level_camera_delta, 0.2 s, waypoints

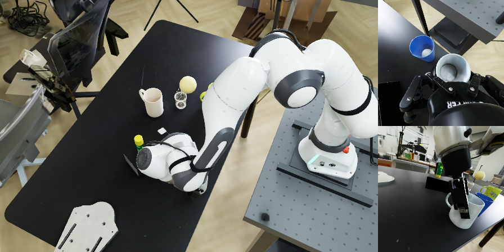R 34 1110 479, 51 85 16, 29 1 -96, 87. Camera 1156, 0 83 55, 100 0 0

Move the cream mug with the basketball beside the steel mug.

R494485496499500500500
